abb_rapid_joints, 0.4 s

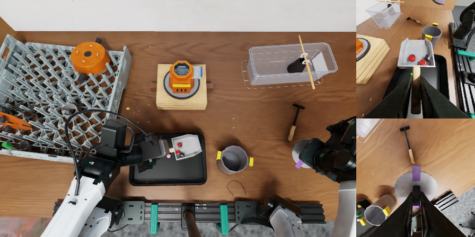R joints -27 55 53 -70 0 9, 169 -345 172, 29 -16 -95, -60 -80 -5, 14. L joints -15 55 27 -28 47 47, 186 77 131, 20 -80 -56, -97 -24 -1, 14. Camera 64 35 789, 33 1 -94, 1 -100 0
T_ROB_R: MoveAbsJ [-27.5,55.0,53.5,-69.5,-0.1,8.7], vmax, fine, tool0;
T_ROB_R: g_MoveTo 14.1;
T_ROB_L: MoveAbsJ [-15.0,54.9,27.5,-27.6,47.1,46.7], vmax, fine, tool0;
T_ROB_L: g_MoveTo 14.2;

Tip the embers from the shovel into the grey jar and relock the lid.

T_ROB_R: g_MoveTo 0.0;
T_ROB_L: MoveAbsJ [-36.4,50.1,24.8,-18.4,31.9,25.1], vmax, fine, tool0;
T_ROB_L: g_MoveTo 0.0;
